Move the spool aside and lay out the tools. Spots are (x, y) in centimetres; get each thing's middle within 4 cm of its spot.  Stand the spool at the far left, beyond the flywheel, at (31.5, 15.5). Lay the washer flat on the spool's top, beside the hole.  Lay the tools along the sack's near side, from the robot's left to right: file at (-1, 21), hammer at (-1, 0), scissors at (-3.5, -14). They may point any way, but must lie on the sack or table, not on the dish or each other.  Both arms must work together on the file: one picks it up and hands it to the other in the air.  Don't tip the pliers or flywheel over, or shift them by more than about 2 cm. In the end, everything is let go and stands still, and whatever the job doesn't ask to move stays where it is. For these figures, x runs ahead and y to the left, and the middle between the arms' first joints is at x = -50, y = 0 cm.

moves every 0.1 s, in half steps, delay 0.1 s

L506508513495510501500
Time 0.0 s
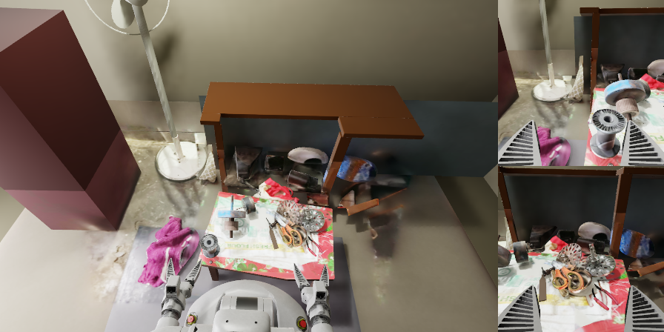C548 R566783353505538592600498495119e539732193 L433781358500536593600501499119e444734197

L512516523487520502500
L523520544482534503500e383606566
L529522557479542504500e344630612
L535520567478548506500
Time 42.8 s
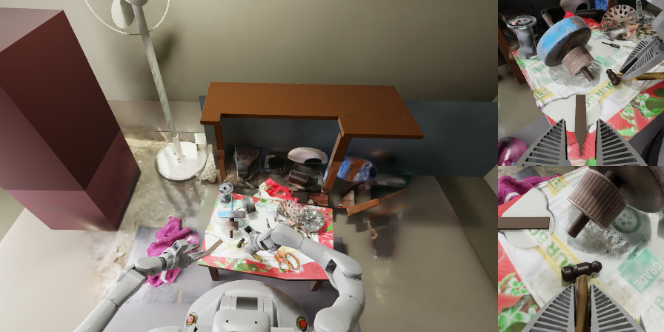C548 R495831395469590532570500571028e584747323 L442812384552567554572500431041e370723264

R498498503499500502509
R496498502
R499496506e504490505
R500496504e504490505
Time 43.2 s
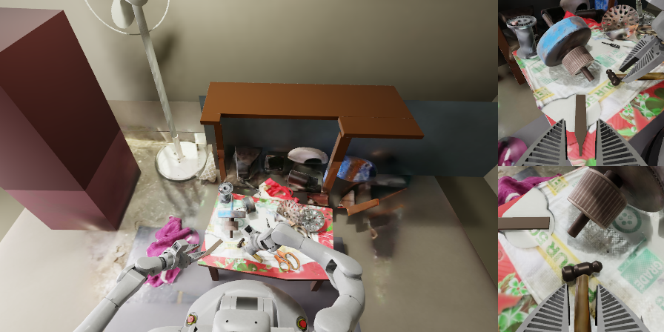C548 R495831395468590531570500571036e585747323 L442812384552567554572500431041e370723264

R500496504
hold
hold
hold
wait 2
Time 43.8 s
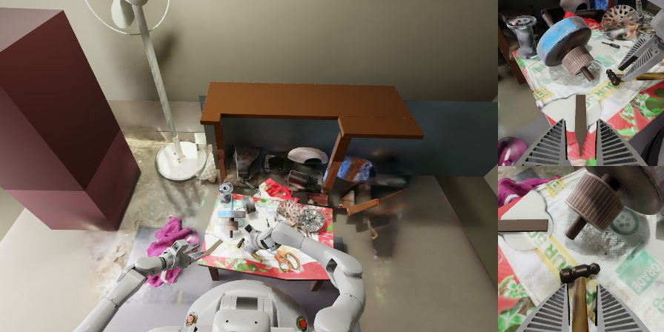C548 R495831396468589531571500571036e585746323 L442812384552567554572500431041e370723264

hold
R502470497
R505442496
R526414483512500507500
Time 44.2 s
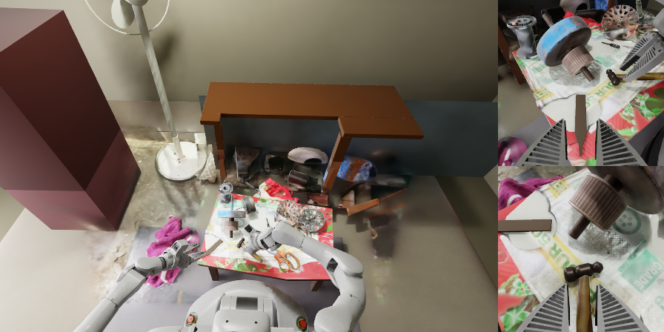C548 R495826395467590530571502571036e589744321 L442812384552567554572500431041e370723264

R547402463522500518500
R554432455519502516500
R550462462513502510500
R526482480506500506500
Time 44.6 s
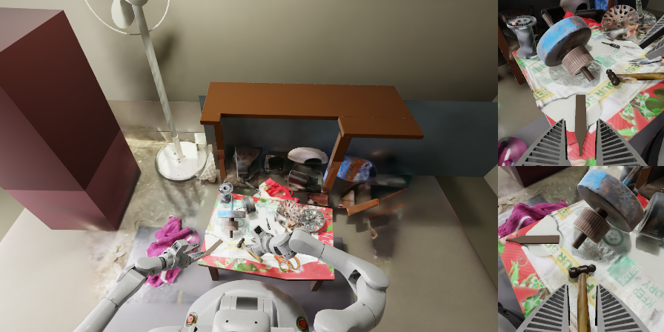C548 R502810388458581541570500571036e603741312 L442812384552567554572500431041e370723264

R513496494
R503500502
hold
hold
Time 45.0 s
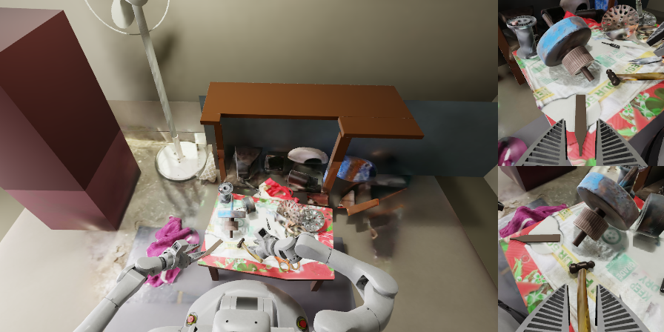C548 R504809387458581541570501571036e606740308 L442812384552567554572500431041e370723264

hold
hold
hold
hold
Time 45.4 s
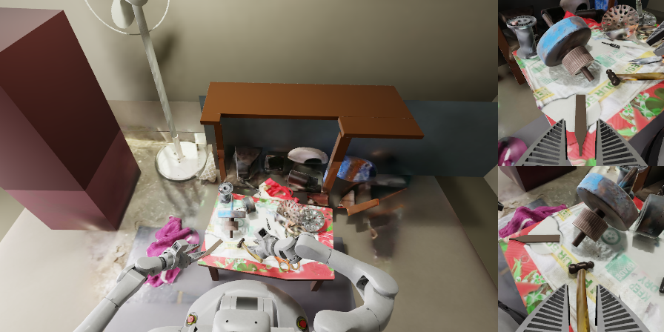C548 R504809387458580542570500571036e606740308 L442812384552567554572500431041e370723264

hold
hold
hold
hold
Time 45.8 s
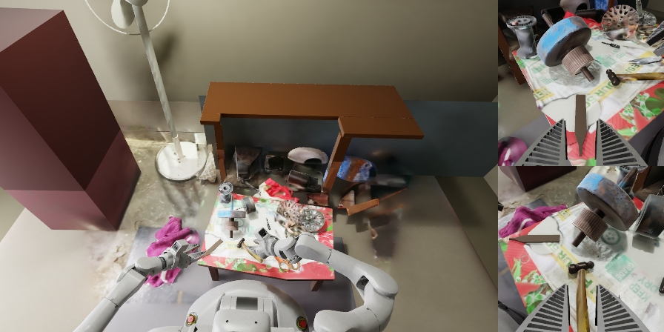C548 R504809387458580542570500571036e606740308 L442812384552567554572500431041e370723264

hold
hold
hold
hold
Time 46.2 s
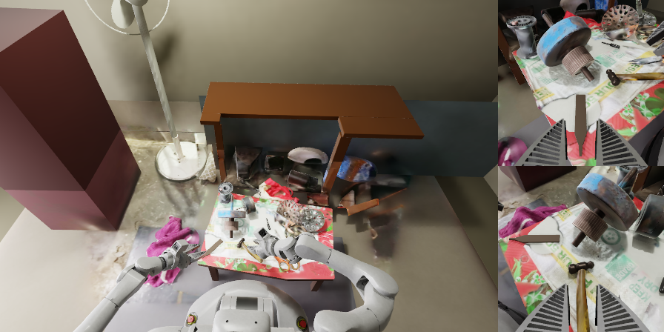C548 R504809387458580542570500571036e606740308 L442812383552567554572500431041e370723264

done
